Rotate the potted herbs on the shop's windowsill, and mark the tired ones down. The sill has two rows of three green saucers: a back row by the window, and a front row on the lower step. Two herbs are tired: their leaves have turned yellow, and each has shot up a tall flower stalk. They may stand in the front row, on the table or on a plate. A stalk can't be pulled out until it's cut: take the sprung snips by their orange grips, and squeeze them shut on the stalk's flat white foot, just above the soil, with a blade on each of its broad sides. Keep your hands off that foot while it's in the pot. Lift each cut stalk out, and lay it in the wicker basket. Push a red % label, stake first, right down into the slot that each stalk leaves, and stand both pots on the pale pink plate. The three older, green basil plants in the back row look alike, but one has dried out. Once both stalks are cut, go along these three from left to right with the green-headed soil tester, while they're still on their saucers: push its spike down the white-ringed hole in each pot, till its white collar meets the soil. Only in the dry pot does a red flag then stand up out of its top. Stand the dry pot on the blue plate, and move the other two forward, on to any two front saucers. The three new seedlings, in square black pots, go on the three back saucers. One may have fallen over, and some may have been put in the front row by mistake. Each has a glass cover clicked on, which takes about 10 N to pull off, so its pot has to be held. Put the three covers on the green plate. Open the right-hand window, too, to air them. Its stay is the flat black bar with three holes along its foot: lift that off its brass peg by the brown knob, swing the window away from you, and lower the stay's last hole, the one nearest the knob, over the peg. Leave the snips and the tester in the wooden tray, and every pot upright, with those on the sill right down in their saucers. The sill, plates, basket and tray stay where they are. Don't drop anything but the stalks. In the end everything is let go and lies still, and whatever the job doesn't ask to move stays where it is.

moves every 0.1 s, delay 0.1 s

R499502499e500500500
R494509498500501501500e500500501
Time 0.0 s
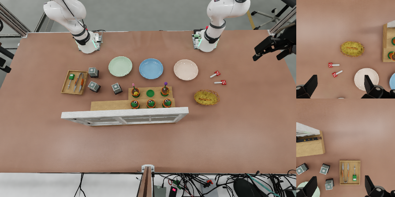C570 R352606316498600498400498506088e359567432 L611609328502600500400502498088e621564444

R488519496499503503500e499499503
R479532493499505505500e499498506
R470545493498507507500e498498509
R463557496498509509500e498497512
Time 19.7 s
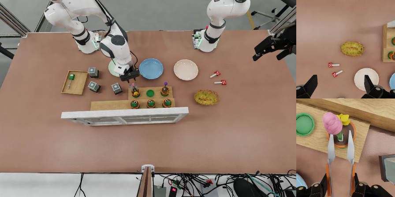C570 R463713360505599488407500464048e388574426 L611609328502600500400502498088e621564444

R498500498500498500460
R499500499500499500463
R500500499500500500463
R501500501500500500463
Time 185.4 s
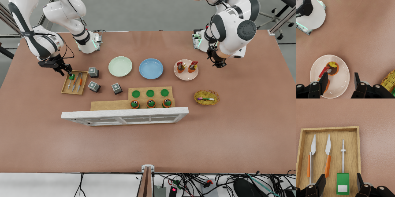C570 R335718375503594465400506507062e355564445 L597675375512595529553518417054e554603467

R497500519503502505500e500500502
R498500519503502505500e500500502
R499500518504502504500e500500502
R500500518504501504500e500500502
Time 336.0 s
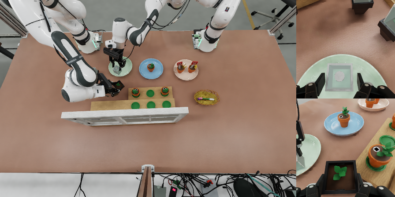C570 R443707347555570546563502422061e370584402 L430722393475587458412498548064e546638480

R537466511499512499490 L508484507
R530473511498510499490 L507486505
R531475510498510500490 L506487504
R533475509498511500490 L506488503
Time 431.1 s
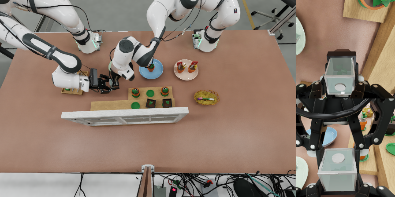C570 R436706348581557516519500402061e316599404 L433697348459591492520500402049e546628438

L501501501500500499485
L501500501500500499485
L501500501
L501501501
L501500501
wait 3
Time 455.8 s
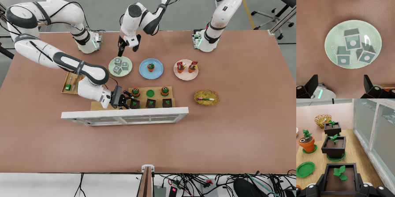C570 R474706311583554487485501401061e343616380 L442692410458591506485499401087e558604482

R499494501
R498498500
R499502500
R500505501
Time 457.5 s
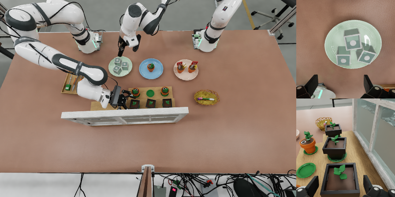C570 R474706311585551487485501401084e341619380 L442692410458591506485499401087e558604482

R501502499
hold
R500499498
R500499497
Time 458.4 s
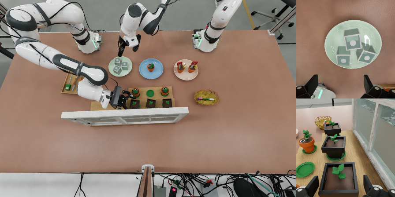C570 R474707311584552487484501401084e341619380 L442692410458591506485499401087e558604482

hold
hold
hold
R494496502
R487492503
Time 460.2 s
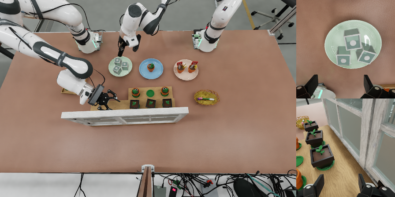C570 R444699305574559468457506410063e328605391 L442692410458591506485499401087e558604482

R452497507506518508491
R449498507506519508492
R455498508506517508492
R452497507506518508492
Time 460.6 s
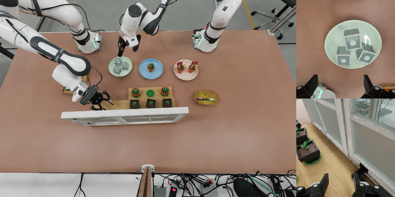C570 R432698303565564458441507420051e329599395 L442692410458591506485499401087e558604482

R448497507506520509492
R453498507506517509492
R449500507506518509493
R445501506506520510493
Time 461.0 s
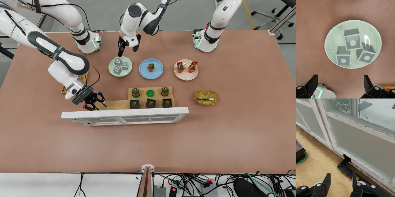C570 R422697301554569452428508431043e332592399 L442692410458591506485499401087e558604482

R451501506506518509493
R452500505506518510500e543463527
R454499505506518510500
R457497505505518509500
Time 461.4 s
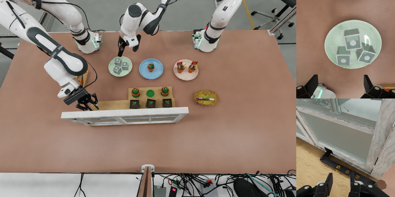C570 R409698299541574447417507445036e339585404 L442692410458591506485499401087e558604482

R468493506503513507500
R474491505503511505500
R475494506503510504500
R475497506503510503500
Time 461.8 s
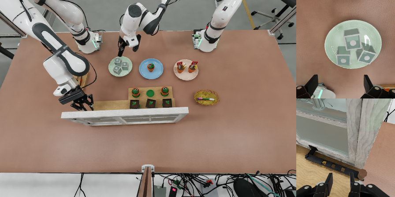C570 R400698298529578445410503456036e350579408 L442692410458591506485499401087e558604482

R478496505503509503500
R482496505502507502500
R484496505502506501500e520490514
R486495505502506501500
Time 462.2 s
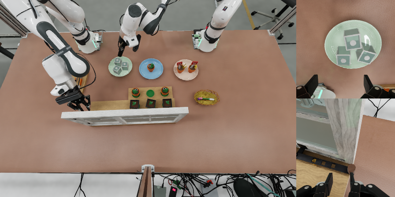C570 R395698298522580445407500463036e358576411 L442692410458591506485499401087e558604482

R486496504502506501500
R487496504502505501500e514493512
R492496505501504500500e507494510
R493498507
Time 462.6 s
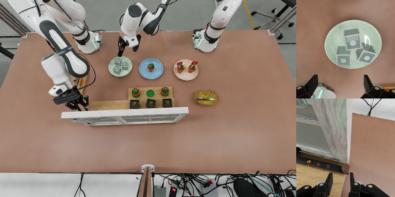C570 R392697297519581444405500468036e363575412 L442692410458591506485499401087e558604482

R492501509
R491502510
R491502510
R491502509
R492501509
R493500508
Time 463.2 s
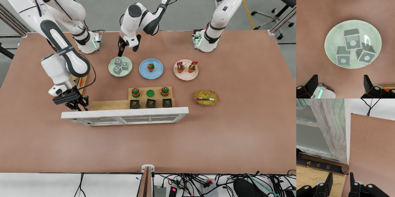C570 R392697297518581444405500469036e363575413 L442692410458591506485499401087e558604482

R496499506
R499499503
R501499501
R502500500
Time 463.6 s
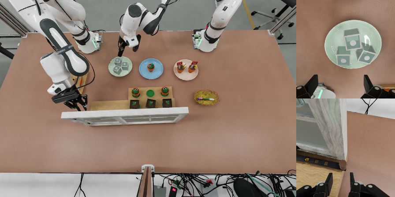C570 R390697299517582445405500470036e363574414 L442692410458591506485499401087e558604482

hold
hold
hold
hold
hold
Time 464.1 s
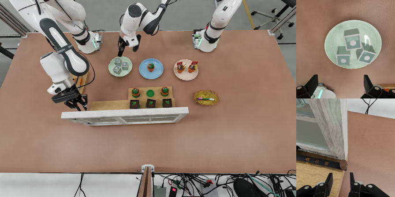C570 R390697299517582445405500470036e363574415 L442692410458591506485499401087e558604482

hold
hold
hold
hold
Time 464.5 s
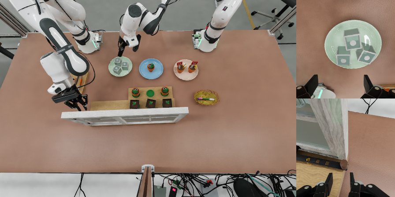C570 R390697299518582445405500470036e363574415 L442692410458591506485499401087e558604482

hold
hold
R501500498
R501500498
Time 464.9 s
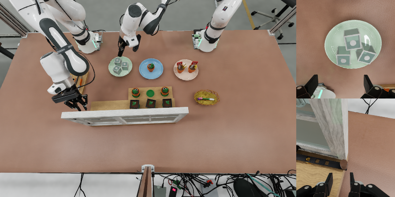C570 R390697299518582445405500470036e363574415 L442692410458591506485499401087e558604482

R495484515
R490467532
R485452549
R480441563
R483452555
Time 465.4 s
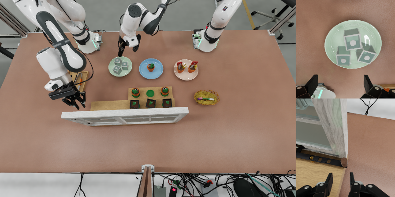C570 R389690304519581445405501469036e364570423 L442692410458591506485499401087e558604482

R482453559
R481454561
R483464552501503500500
R484471541501503501500
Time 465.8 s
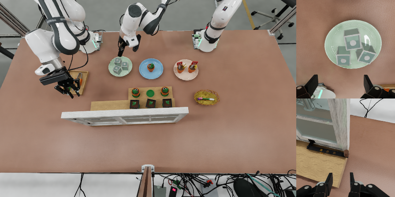C570 R385676317520581445406500467036e369565447 L442692410458591506485499401087e558604482

R488483528501503501500
R491493517502503501500e501501525
R493499509502503501500e497500511
R494501506502502500500
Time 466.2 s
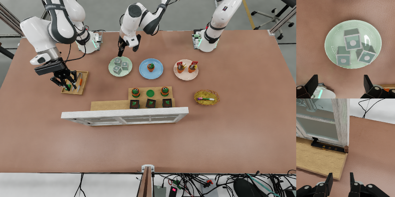C570 R383670325519581444405500468036e373565461 L442692410458591506485499401087e558604482

R497501505
R498500504
R500500504
R500499503
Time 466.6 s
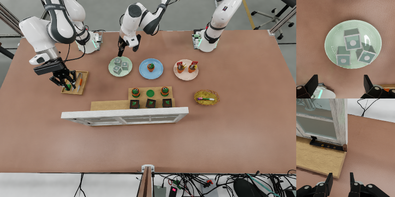C570 R382670325518581445405500469036e372564461 L442692410458591506485499401087e558604482

R500499502
hold
R499498501
R499498500
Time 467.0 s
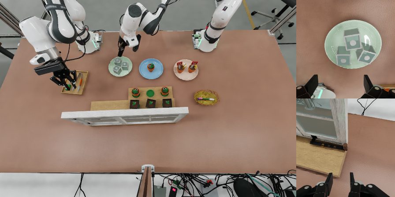C570 R382671326518582445405500469036e371564461 L442692410458591506485499401087e558604482

R499498500
hold
R499500499e501500500
R498502496501501501500e499500494
R496506491501502502500e497499486
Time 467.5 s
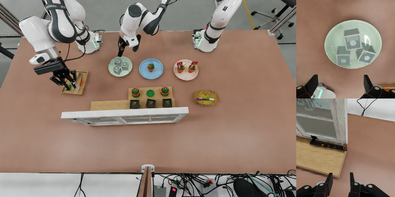C570 R382670326518582445405500469036e371564462 L442692410458591506485499401087e558604482

R495510484502502503500e495498476
R493515477502503504500e491498464
R493522468502503504500e488498450
R495527460501503503500e485500438
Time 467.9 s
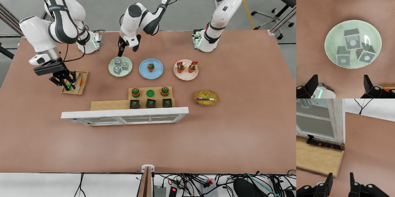C570 R381671324513583446404496471036e371564460 L442692410458591506485499401087e558604482

R500531453e482502428
R503534448500501500500e480506423
R507536446e479510420
R513538448499500497500e478514421
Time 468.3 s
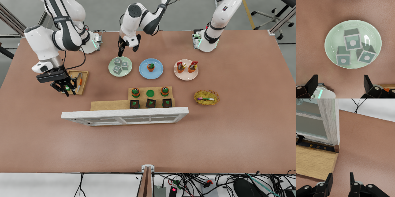C570 R379677316508584446404492473036e367564447 L442692410458591506485499401087e558604482

R518540451499499495500e479518424
R521540456498498494500e480520429
R521538460498498494500e480522435
R521535465498498493500e481523442
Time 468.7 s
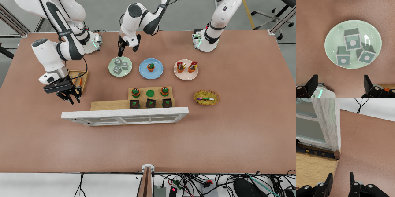C570 R384687307510583446404493472036e363567431 L442692410458591506485499401087e558604482

R518531471499499493500e483522449
R514526475499499494500e485520458
R510519478499499495500e488517467
R505513481499500496500e491513475
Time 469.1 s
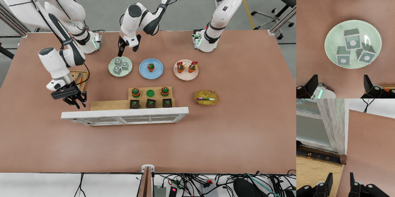C570 R389694303515583446405497470036e360571420 L442692410458591506485499401087e558604482

R504509483499500497500
R503506485498500497500
R503505486498499497500
R503506487499499497500
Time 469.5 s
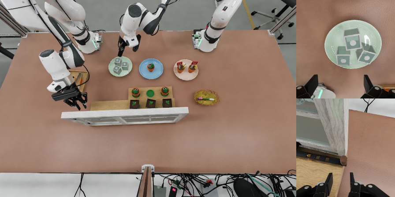C570 R389695302515583446405498470036e359572418 L442692410458591506485499401087e558604482

R503507487
R502507488
R502506491
R502504495
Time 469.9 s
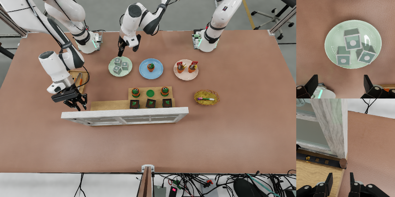C570 R390696300517582445405500470036e358573416 L442692410458591506485499401087e558604482

R502501498
hold
R500497502
R499498503
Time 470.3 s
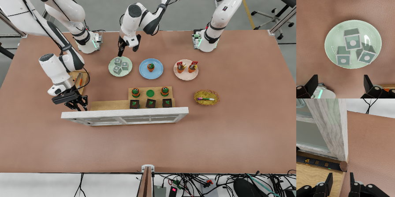C570 R391697298519582445405501470036e356575413 L442692410458591506485499401087e558604482

R498498504
R498498503
R498498503
R498498503
R498498503
R498498503
R498499504
R498500504
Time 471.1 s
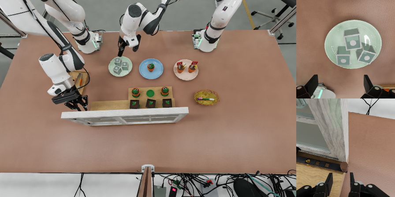C570 R391697298519581445405501469036e356575414 L442692410458591506485499401087e558604482

R498501504
R498502504
R498501503
R499501501
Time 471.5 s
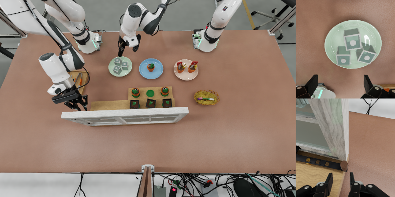C570 R391697299518582445405500469036e357574414 L442692410458591506485499401087e558604482

hold
hold
hold
hold
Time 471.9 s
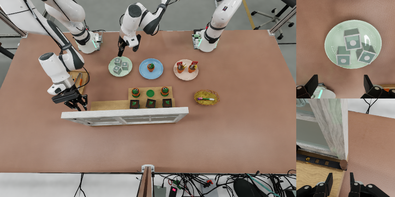C570 R390697299518582445405500469036e357574414 L442692410458591506485499401087e558604482

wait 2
R503508491
R504515484500498500500
R506519478
R508521473499497499500
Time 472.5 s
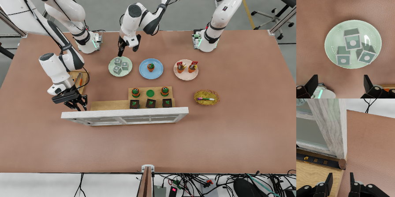C570 R389698299517582446405499469036e357575414 L442692410458591506485499401087e558604482

R507520475499497498500
R508520476
R508519478
R508517480
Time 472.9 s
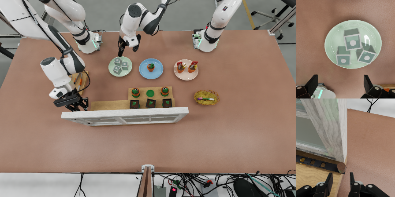C570 R390702295518583446406499467036e357577409 L442692410458591506485499401087e558604482

R508516481
R509515481
R508513483
R508513483
